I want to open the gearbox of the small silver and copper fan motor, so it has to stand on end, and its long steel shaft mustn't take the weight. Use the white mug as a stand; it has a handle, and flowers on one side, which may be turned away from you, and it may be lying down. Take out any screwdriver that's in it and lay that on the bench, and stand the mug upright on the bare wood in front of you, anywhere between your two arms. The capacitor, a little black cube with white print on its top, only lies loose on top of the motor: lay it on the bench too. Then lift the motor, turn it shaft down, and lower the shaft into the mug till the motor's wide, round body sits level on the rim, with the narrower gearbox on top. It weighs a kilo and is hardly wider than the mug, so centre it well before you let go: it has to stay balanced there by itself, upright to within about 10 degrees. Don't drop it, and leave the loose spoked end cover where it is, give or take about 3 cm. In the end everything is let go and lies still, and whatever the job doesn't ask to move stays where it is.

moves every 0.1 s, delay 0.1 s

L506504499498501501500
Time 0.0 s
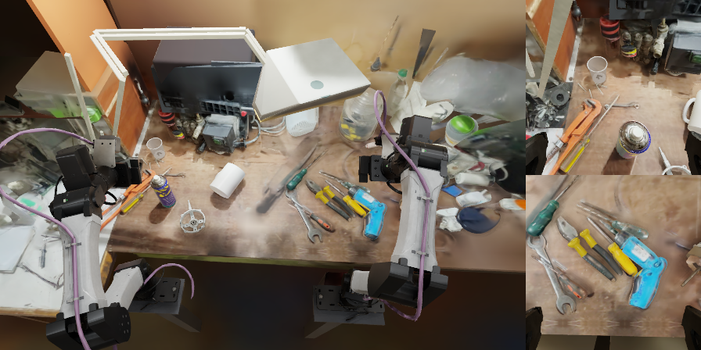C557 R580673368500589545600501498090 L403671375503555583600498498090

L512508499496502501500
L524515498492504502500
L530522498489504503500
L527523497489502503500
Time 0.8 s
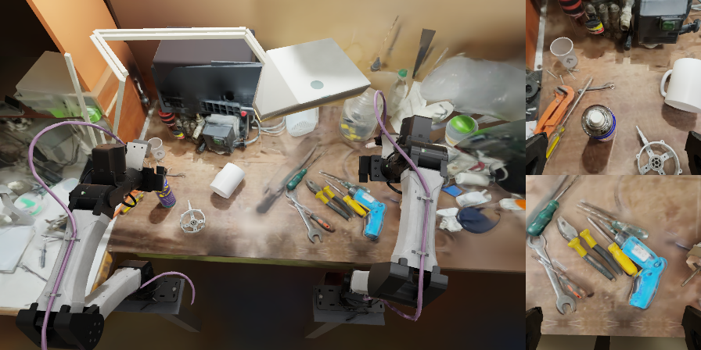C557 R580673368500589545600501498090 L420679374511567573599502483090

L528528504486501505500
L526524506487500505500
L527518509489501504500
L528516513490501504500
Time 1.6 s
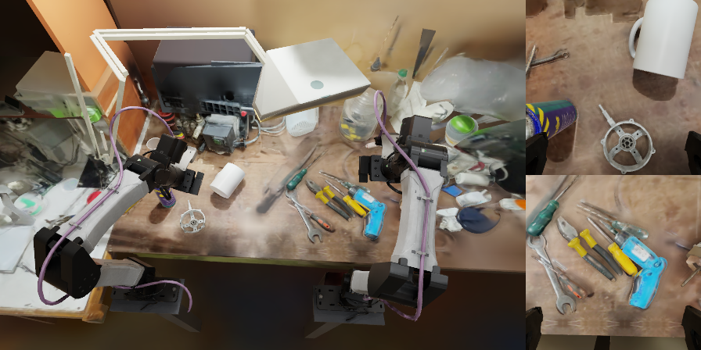C557 R580673368500589545600501498090 L442699379510588546595505470090

L529519518488505503500
L529520519488505503500
L529520520487506503500
L529521520486507503500
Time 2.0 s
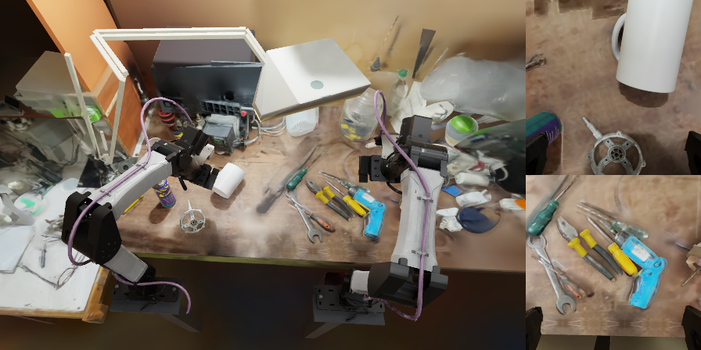C557 R580673368500589545600501498090 L451707386507594534593506465090

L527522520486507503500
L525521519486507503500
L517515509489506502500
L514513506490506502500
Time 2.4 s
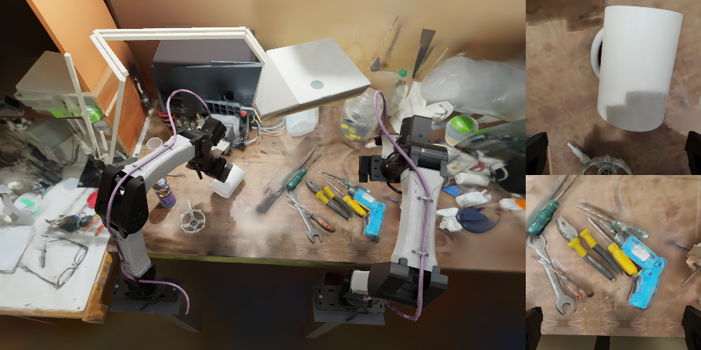C557 R580673368500589545600501498090 L460714395506597522591504459090

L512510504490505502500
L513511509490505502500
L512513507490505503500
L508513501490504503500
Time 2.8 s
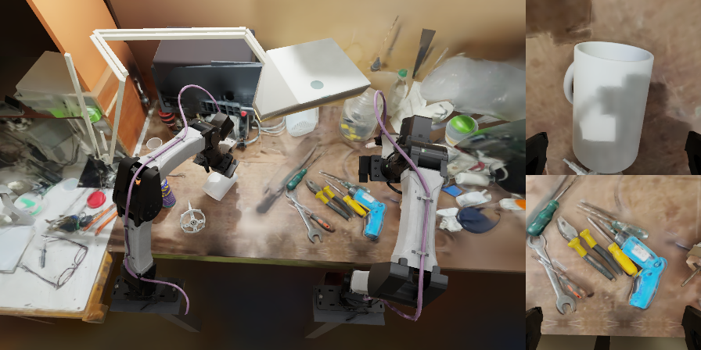C557 R580673368500589545600501498090 L463717399505598517590502456090

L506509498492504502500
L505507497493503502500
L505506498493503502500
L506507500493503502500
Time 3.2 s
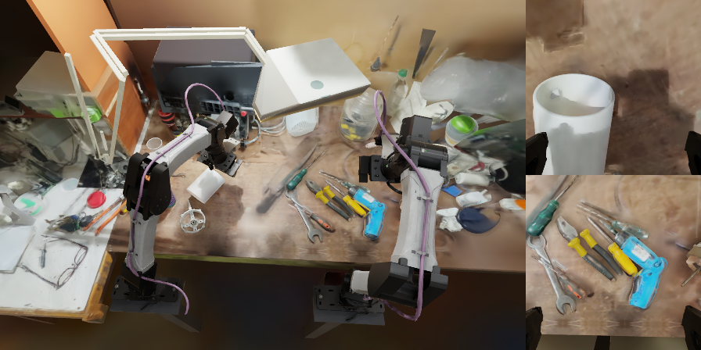C557 R580673368500589545600501498090 L466720402504599511588502453090

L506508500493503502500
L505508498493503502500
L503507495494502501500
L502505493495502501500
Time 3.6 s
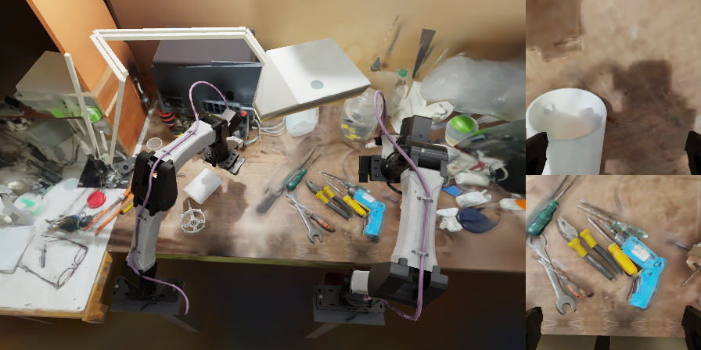C557 R580673368500589545600501498090 L467721404503600508588501452090

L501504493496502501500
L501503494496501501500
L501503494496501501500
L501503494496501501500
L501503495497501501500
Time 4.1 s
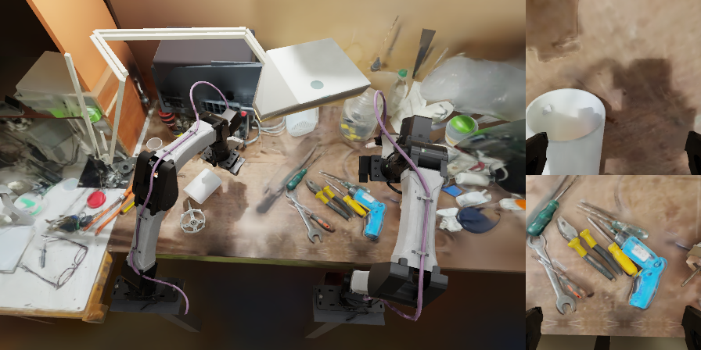C557 R580673368500589545600501498090 L468721404503600507587501451090

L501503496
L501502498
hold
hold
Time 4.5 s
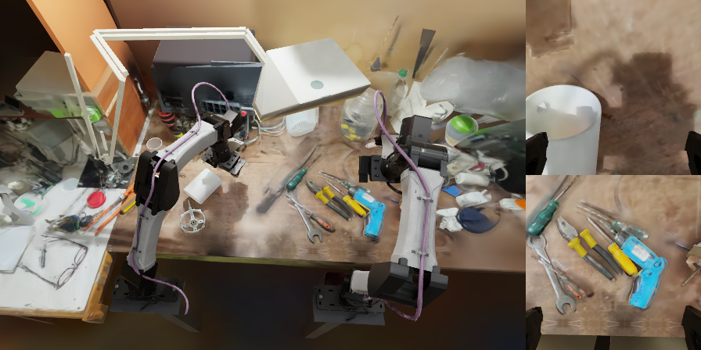C557 R580673368500589545600501498090 L468722403502600505587500451090

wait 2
L497496500
L494492500500501500500
L485488497499503501500
L477484495498504501500
L467488493498504502500
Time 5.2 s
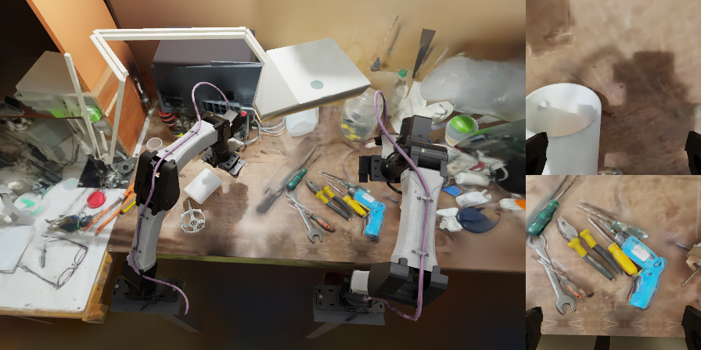C557 R580673368500589545600501497090 L467722402502600503586500448090

L461490492499504502500
L465491491500503501500
L471491493502504501500
L477491496503503500500
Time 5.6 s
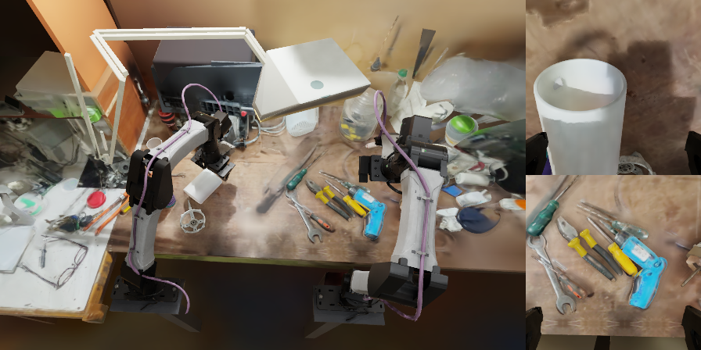C557 R580673368500589545600501497090 L458723399499600498584500446090

L479493497503503500500
L481493499503502500500
L482492500504501500500
L485491500504501500500
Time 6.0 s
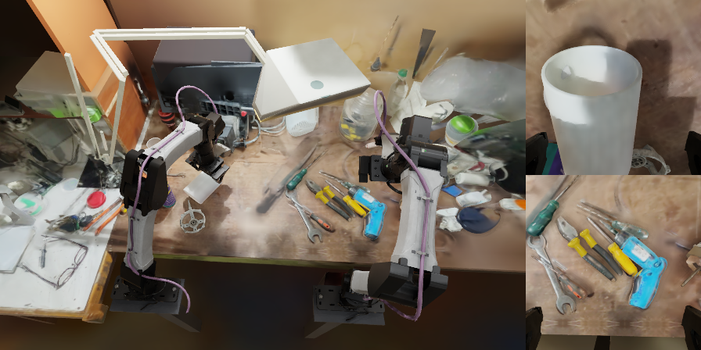C557 R580673368500589545600501497090 L453724398498600496582499443090

L485490499504501500500
L485490500504501500500
L484490499504500500500
L486490499504500500500
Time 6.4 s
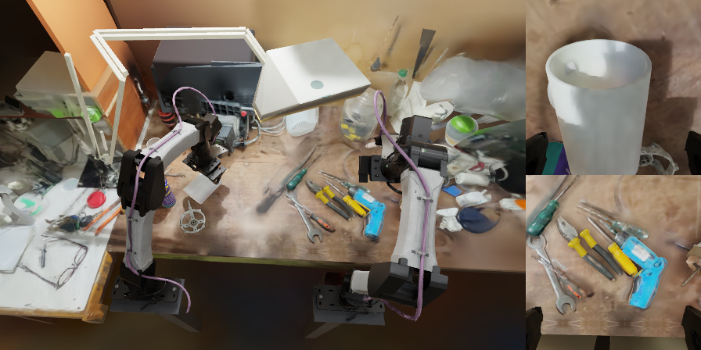C557 R580673368500589545600501497090 L451725398498600496581499441090

L489489500504499500500
L491489501504499500500
L492489501504499500500
L492489500504499500500
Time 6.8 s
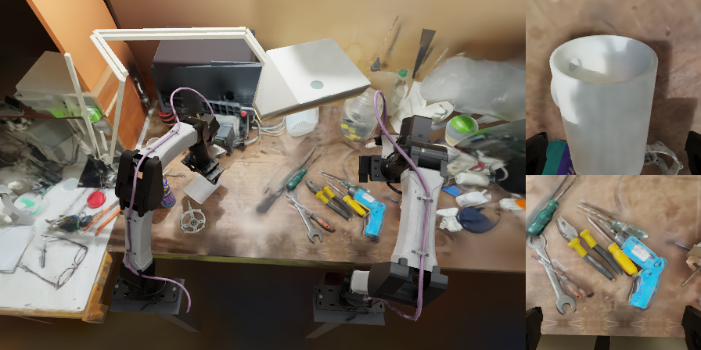C557 R580673368500589545600501497090 L449725398498600496580499441090

L492489500503499500500
L494490501503499500500
L496494501
L498499500
